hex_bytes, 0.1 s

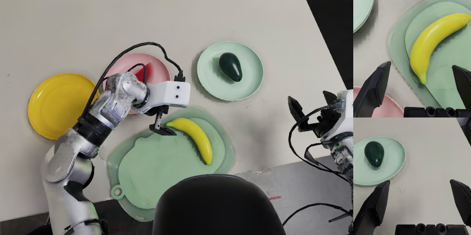R 303 508 206, -14 40 91, 99 0 15, 80. L -2 564 178, 60 79 -12, -18 -2 -98, 82. Camera 636, 0 95 30, 100 0 0

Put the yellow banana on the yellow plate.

80080080080080080008380780D81A7EF80181F019
